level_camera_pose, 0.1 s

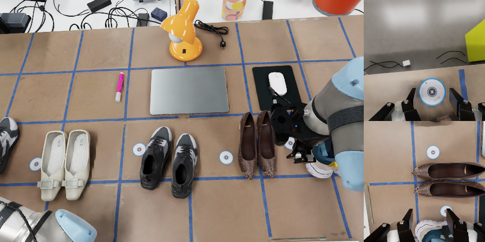R 267 614 201, 0 100 0, 1 0 100, 57. L -1175 798 303, -21 98 1, 6 0 100, 57. Camera 815, -4 91 42, 100 4 0
R567653300500600500501500600057 L206699326479598501506500600057

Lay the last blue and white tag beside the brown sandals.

L207693326479598501506500600057
